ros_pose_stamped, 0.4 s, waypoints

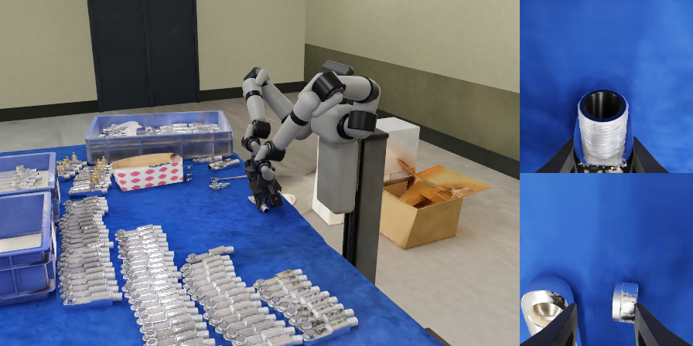R 281 -33 34, -1 10 -99, -100 -3 1, 32. L 311 68 23, 1 -29 -96, 100 7 -1, 28. Camera 910 1703 780, -32 -88 -34, -94 34 0
right_pose: {position: {x: 0.2808, y: -0.0334, z: 0.0340}, orientation: {x: -0.718, y: 0.694, z: 0.039, w: 0.033}}
right_gripper: {position: 0.0323}
left_pose: {position: {x: 0.3106, y: 0.0682, z: 0.0227}, orientation: {x: 0.675, y: 0.723, z: -0.105, w: 0.105}}
left_gripper: {position: 0.0284}

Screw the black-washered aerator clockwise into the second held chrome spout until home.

right_pose: {position: {x: 0.2799, y: -0.0343, z: 0.0332}, orientation: {x: -0.719, y: 0.693, z: 0.037, w: 0.034}}
right_gripper: {position: 0.0319}
left_pose: {position: {x: 0.3213, y: 0.0714, z: 0.0227}, orientation: {x: 0.676, y: 0.722, z: -0.099, w: 0.105}}
left_gripper: {position: 0.0157}
